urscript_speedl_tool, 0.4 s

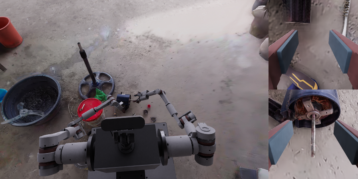R -31 1391 726, -67 72 16, 17 -6 98, 58. L -148 1418 605, 27 96 3, 73 -18 -66, 43. Camera 1502, -2 86 51, 100 2 0

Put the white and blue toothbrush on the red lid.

speedl(in_tool([0.000, 0.000, 0.000, 0.00, 0.00, 0.00]), a=5) # right
rq_move(65) # right
speedl(in_tool([-0.039, 0.147, 0.065, -0.24, 0.03, 0.01]), a=5) # left
rq_move(111) # left
